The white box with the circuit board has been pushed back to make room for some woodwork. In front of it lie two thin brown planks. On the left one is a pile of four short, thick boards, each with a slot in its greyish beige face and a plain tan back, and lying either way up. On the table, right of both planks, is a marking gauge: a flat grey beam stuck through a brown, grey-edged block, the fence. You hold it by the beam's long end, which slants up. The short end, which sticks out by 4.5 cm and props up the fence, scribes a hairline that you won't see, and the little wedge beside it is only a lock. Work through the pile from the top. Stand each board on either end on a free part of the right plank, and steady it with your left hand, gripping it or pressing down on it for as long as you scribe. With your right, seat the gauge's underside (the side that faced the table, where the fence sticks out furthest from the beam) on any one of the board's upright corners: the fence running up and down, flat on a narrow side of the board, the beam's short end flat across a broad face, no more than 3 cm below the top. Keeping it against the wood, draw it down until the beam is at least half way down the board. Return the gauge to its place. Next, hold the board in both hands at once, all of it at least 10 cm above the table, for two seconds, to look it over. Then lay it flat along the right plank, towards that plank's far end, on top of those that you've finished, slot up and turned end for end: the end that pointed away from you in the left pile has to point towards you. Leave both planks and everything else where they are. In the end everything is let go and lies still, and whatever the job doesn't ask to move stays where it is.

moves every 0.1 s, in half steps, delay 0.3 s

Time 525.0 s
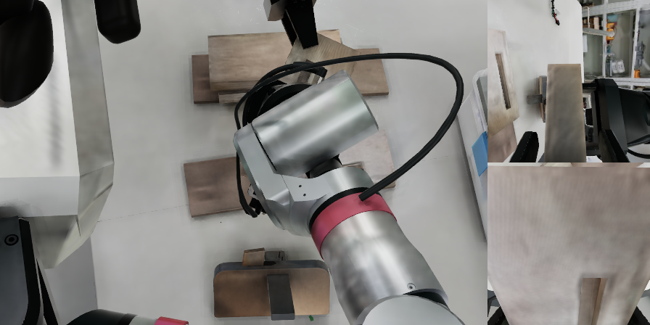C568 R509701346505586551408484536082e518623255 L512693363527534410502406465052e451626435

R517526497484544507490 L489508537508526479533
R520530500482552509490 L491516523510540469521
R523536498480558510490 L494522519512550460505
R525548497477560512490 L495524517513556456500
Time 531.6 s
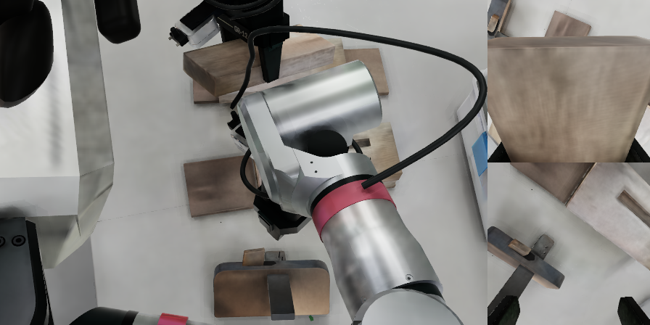C568 R511708314507600498577496564085e518627256 L495712368505586449438543566081e452621435

R475514430505550505500 L470484464456456518490
R481512451503536505500 L466488465455456520490
R486510467501522504500e489488473 L466492465455456522490
R494504487500510502500e498486491 L465494463455456522490
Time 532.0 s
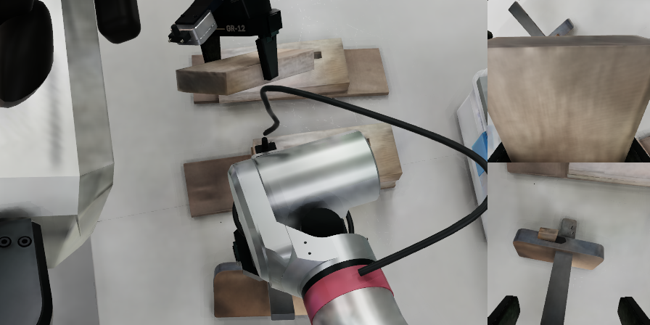C568 R505708298502600500598498520085e515624239 L492706360516566427418550527081e443623437

R499502494 L465494463453456521490e402572489
L464492464453456521490e390578477
L464490464453454519490
L469490461453456519490
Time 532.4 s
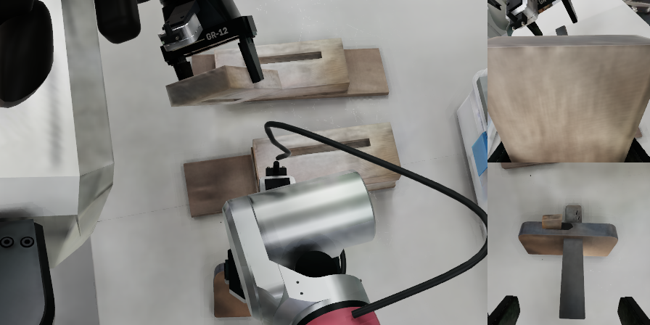C568 R503709292500600500600500506085e512623233 L486704353534544417410540484081e429633437

L475492459454458518490
L492504456463466513490
Re501488504 L505516454473474511490
Re501486504 L514534460482484507490
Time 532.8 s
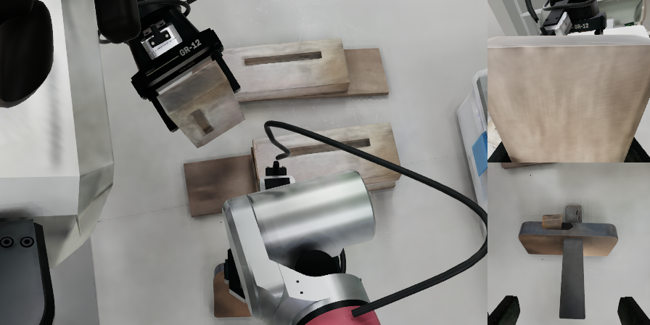C568 R503709292500600500600500506085e512623233 L480703346556523420417517447081e408648429

L517546467487490504490
L518542483494496499490
L512530492
L507514497
